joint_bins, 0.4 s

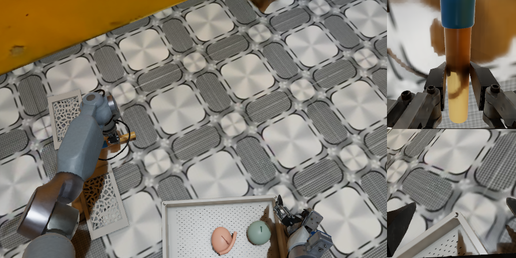R joints -64 29 -40 112 72 35 48, 320 -259 154, 77 -6 -64, -31 -91 -28, 100. L joints 33 -64 -8 -47 -132 -22 -67, 512 380 39, 5 2 -100, 90 43 5, 24. Camera 109 38 1167, 39 4 -92, 11 -99 0

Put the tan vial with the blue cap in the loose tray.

128 128 128 128 128 128 128 255 163 141 130 48 132 93 101 1
